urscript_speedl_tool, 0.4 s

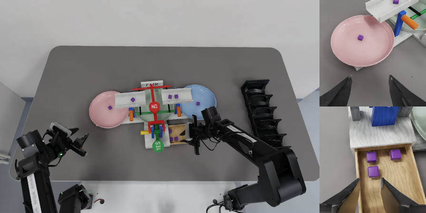R 115 847 245, -64 77 1, 2 0 100, 26. L -295 724 226, 37 65 67, 87 1 -49, 44. Camera 896, 1 90 43, 100 -1 0

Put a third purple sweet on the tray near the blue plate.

speedl(in_tool([0.001, 0.002, 0.057, -0.01, 0.00, 0.00]), a=5) # right
rq_move(189) # right
speedl(in_tool([0.000, 0.000, 0.000, 0.00, 0.00, 0.00]), a=5) # left
rq_move(124) # left
